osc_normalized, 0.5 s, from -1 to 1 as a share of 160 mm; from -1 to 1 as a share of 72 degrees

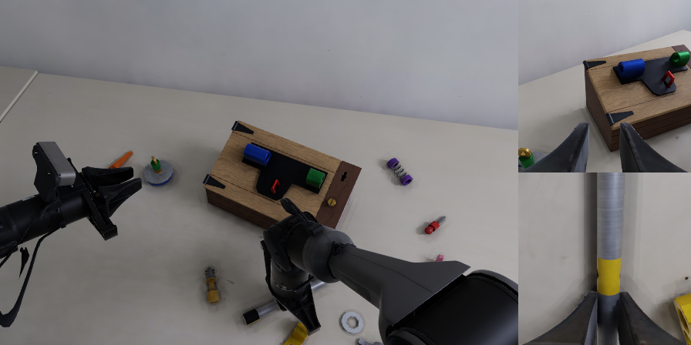R 252 -63 15, 0 -1 -100, -80 -60 1, 14. L 334 216 176, 75 -62 -24, -64 -77 0, 22. Camera 9 -63 697, 59 12 -80, 20 -98 0

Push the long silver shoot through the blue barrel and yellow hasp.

[0.001, -0.001, 0.014, 0.002, -0.006, 0.002, 1.00, 0.012, 0.012, -0.004, -0.003, 0.007, 0.010, 0.56]
